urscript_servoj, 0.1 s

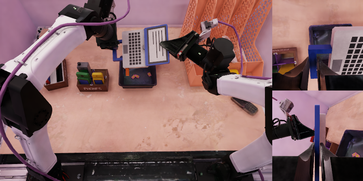R joints 12 98 48 54 -33 62, 427 -98 234, 72 69 5, 37 -32 -87, 8. L joints -25 114 110 -48 -4 -23, 456 98 196, 59 -17 -79, -5 -98 18, 14. Camera -24 18 701, 48 -1 -88, -1 -100 0
servoj([0.2035, 1.7064, 0.8385, 0.9364, -0.5766, 1.0880]) # right
rq_move(232) # right
servoj([-0.4362, 1.9896, 1.9245, -0.8435, -0.0730, -0.4029]) # left
rq_move(214) # left

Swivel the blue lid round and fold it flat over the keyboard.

servoj([0.1791, 1.8074, 0.8241, 1.1489, -0.6353, 1.2390]) # right
rq_move(255) # right
servoj([-0.4430, 1.9881, 1.9205, -0.8374, -0.0581, -0.4065]) # left
rq_move(255) # left
